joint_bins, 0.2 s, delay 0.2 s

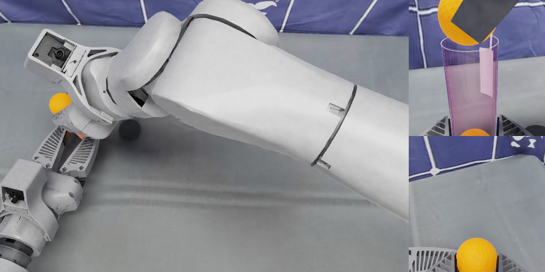R joints 4 -29 -82 -91 68 -52 11, 579 123 157, 25 56 -79, 92 -39 1, 36. L joints 90 -4 1 -111 10 21 -15, 584 132 49, 90 -22 -37, -24 -97 0, 42. Camera 339 -88 710, 32 -1 -95, -2 -100 0

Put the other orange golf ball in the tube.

128 128 128 128 128 128 128 107 128 128 128 128 128 128 128 76
